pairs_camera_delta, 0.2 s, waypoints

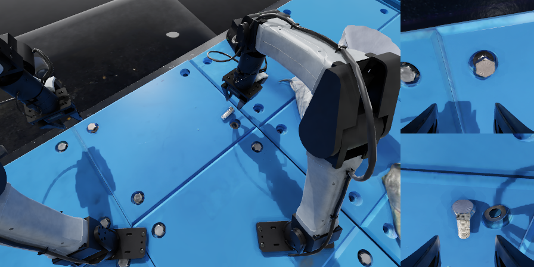R 112 -103 590, -9 48 87, 69 66 -29, 46. L -382 -37 531, -2 41 91, 86 -46 22, 47. Camera 566, 2 -40 -92

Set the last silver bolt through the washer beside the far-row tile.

R: position x=-1 y=+2 z=+14 rotation rx=-4.4 ry=-4.7 rz=+1.9 grip=+1 | L: rotation rx=+0.1 ry=+0.0 rz=+0.1 grip=+1
